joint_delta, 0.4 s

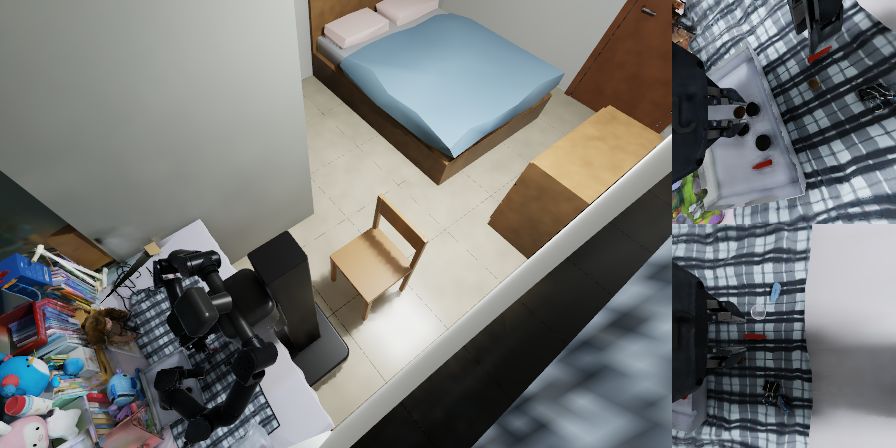R joints -33 -46 81 -118 56 -15 75, 226 -97 57, 2 4 -100, 1 100 4, 41. L joints -54 16 -83 -78 -66 -47 -54, 384 -49 68, 15 -19 -97, 47 88 -10, 21. Camera -88 562 1846, -31 -41 -86, -80 60 0

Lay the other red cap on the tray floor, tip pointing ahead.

R535532494526517519531501 L473407471625496467505489
